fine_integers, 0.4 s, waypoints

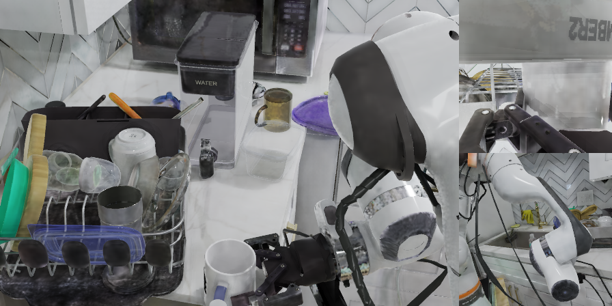R 449 -1 41, 47 87 -17, -88 47 0, 81. Camera -69 412 689, 66 -53 -53, -63 -78 0
44938,-52,4084,-9274,15522,7818,8092

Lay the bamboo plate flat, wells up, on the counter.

45039,-190,3934,-9273,15518,7817,8720
